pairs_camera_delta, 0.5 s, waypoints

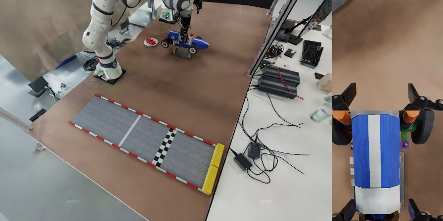R 153 -627 1275, 1 56 83, 41 -76 51, 88. L 264 -918 1386, 2 56 83, -53 -70 48, 87. Camera 869, -2 -56 -83

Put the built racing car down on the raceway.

R: position x=-15 y=-1 z=+1 rotation rx=-0.2 ry=+0.3 rz=+0.3 | L: position x=+0 y=+0 z=+0 grip=+1
